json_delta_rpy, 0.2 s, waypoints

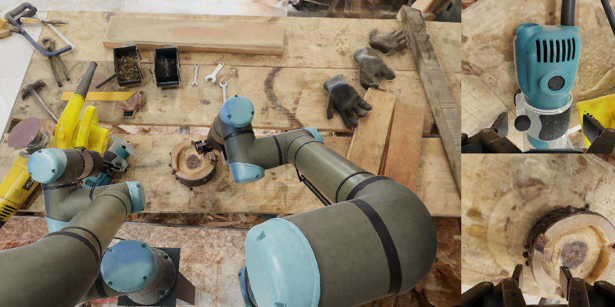R 367 62 87, 17 26 -95, -37 91 18, 47. L 326 384 73, 46 -6 -89, 45 87 18, 88. Camera -109 -5 991, 46 1 -89, 2 -100 0

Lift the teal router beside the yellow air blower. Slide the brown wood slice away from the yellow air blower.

{"right": {"position": {"x": -0.1, "y": 0.0, "z": -7.6}, "rotation": {"roll": 0.0, "pitch": 0.2, "yaw": 0.0}}, "left": {"position": {"x": 1.8, "y": 1.1, "z": -10.7}, "rotation": {"roll": 0.0, "pitch": 0.1, "yaw": -0.1}}}
